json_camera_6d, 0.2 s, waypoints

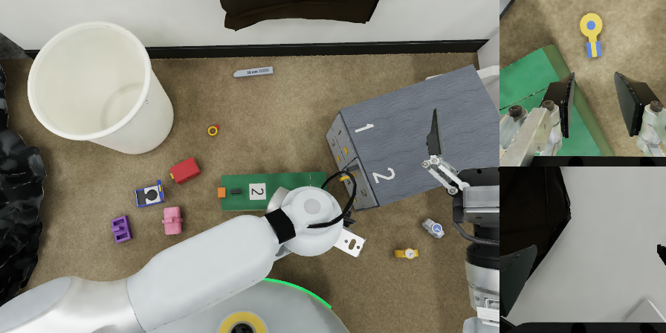R 277 -77 388, -11 -99 2, 75 -9 -66, 100. L 143 131 748, 20 17 96, -43 90 -7, 37. Camera 860, -7 -19 -98
{"right": {"position": [0.277, -0.077, 0.388], "rotation": [-0.654, 0.057, -0.754, 0.749, -0.094, -0.656], "gripper": 0.100}, "left": {"position": [0.143, 0.131, 0.748], "rotation": [0.877, 0.406, -0.257, -0.435, 0.898, -0.066], "gripper": 0.037}}

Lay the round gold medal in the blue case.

{"right": {"position": [0.277, -0.077, 0.388], "rotation": [-0.654, 0.057, -0.754, 0.749, -0.094, -0.656], "gripper": 0.100}, "left": {"position": [0.157, 0.139, 0.761], "rotation": [0.926, 0.247, -0.284, -0.298, 0.942, -0.153], "gripper": 0.038}}
